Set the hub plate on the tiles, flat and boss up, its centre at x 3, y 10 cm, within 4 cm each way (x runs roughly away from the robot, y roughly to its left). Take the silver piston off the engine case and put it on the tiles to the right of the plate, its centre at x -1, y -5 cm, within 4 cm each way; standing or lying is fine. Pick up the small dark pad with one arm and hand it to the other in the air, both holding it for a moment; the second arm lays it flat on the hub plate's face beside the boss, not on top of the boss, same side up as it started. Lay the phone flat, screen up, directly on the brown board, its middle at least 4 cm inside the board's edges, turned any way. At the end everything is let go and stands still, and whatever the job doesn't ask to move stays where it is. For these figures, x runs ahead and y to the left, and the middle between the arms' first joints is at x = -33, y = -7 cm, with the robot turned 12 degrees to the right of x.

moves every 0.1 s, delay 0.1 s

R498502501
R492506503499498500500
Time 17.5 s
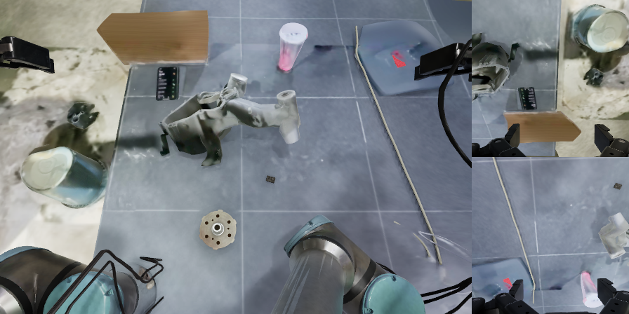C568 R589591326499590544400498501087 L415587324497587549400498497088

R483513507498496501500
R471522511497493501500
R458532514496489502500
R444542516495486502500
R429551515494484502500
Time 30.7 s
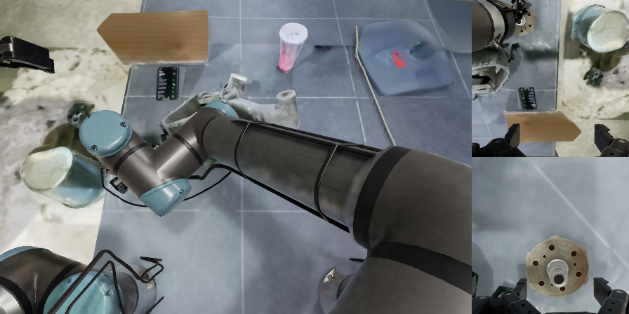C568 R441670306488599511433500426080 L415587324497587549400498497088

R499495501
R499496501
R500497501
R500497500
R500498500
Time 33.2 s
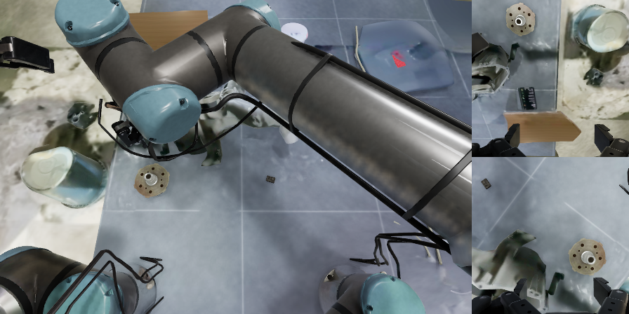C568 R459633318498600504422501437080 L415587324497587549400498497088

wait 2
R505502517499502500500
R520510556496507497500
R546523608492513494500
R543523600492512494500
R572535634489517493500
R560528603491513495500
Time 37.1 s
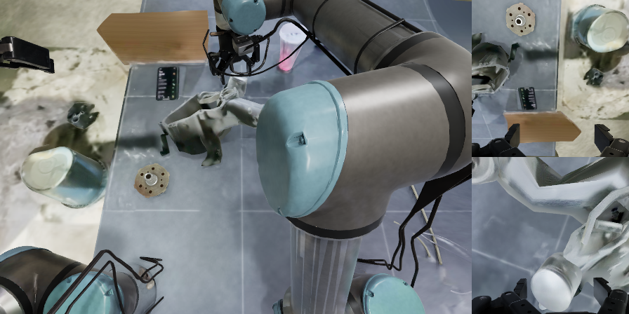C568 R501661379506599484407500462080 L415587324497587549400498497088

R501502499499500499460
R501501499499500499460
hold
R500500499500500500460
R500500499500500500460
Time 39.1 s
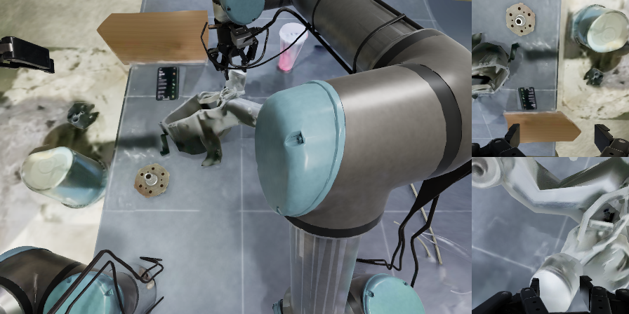C568 R501656381507598484407500462051 L415587324497587549400498497088

R496477507
R496477507
R497482505
R498488503
R498493502
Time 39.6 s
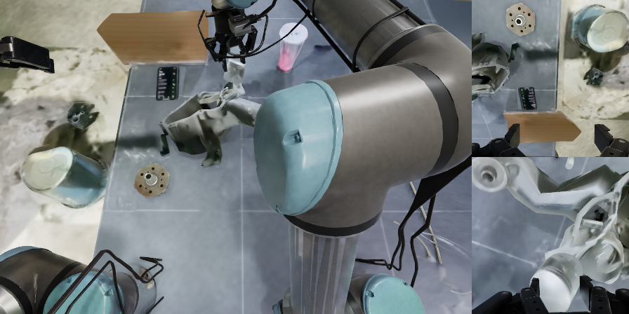C568 R500650383507598484407500462051 L415587324497587549400498497088

R499497501
hold
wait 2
R500492494
R501471478
R504442453
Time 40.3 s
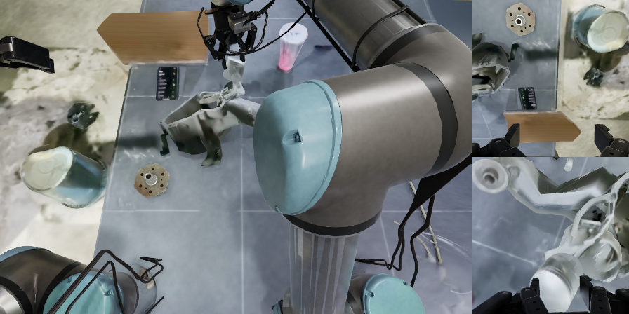C568 R499648383507598483407500462051 L415587324497587549400498497088

R508411423
R508423431
R512409409
R516404390
R514423408
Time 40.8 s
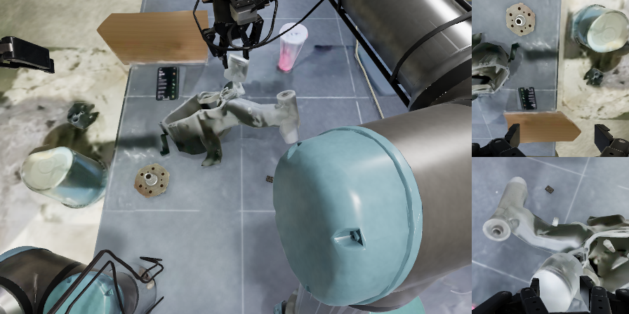C568 R502627364507598483407500462051 L415587324497587549400498497088

R518421393
R521428388
R517445411
R517452414
R514465432
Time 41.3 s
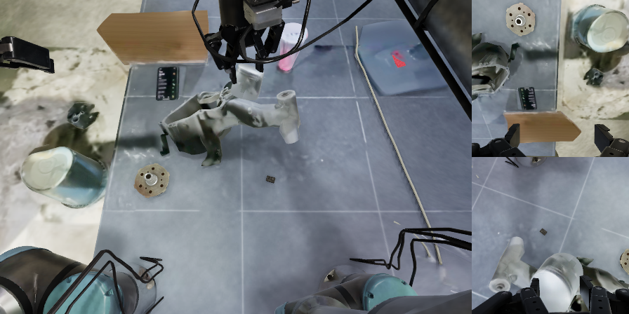C568 R507604334507598484407500462051 L415587324497587549400498497088

R510477452
R507486469
R504493483
R502496491
R501498496
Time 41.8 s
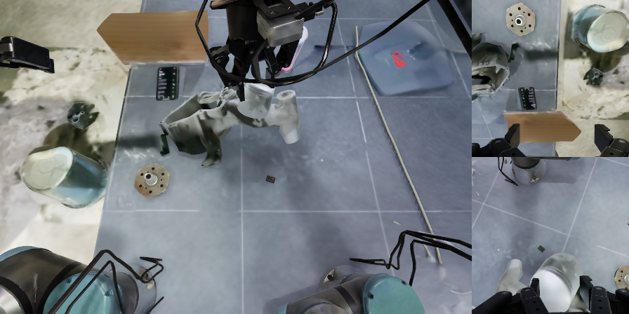C568 R510597320507598484407500462051 L415587324497587549400498497088

R500499498
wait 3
R497506501
R488521504
R475544506
R461571505
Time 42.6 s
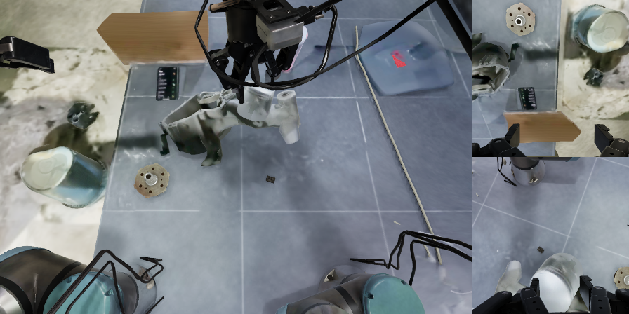C568 R509599319507598484407500462051 L415587324497587549400498497088

R448596500
R439617491
R451596490
R450604480
R452608469
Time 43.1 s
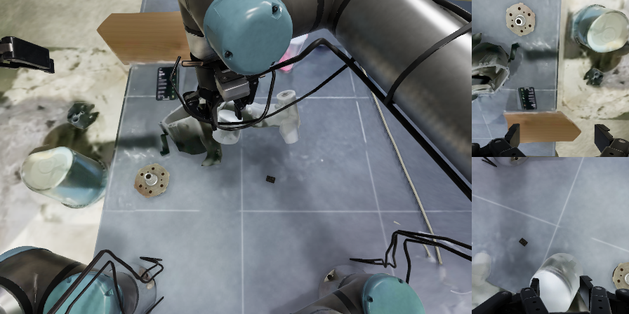C568 R495625319507598484407500462051 L415587324497587549400498497088

R453614459
R465590464
R470584460
R477571462
R483557468
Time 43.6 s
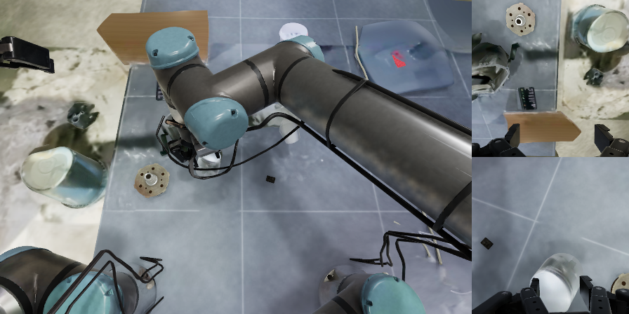C568 R483654308507598484407500462051 L415587324497587549400498497088

R489540477
R494525485
R497514492
R498507496
R499504499
